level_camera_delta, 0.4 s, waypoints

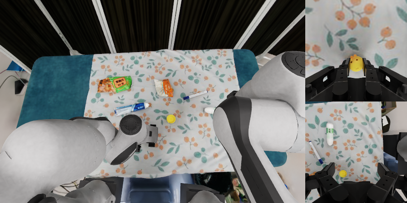R 259 562 149, 2 100 -3, -8 -3 -100, 85. L -71 832 123, 0 100 0, -7 0 -100, 24. Camera 870, -1 93 37, 100 1 0

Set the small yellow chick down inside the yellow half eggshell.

L517456510500500500476
